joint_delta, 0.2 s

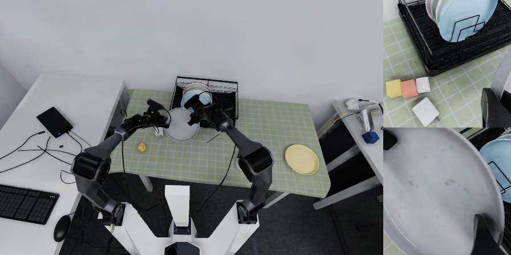R joints 30 100 -85 -3 41 -16, 418 -68 256, 53 29 -80, 68 -71 19, 33. L joints -19 94 -65 -41 22 42, 408 84 231, 57 -47 -67, -58 -81 8, 5. Camera -191 -24 1073, 54 -3 -84, -1 -100 2

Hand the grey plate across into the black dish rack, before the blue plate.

R500500500500499499495 L500500500500500500495
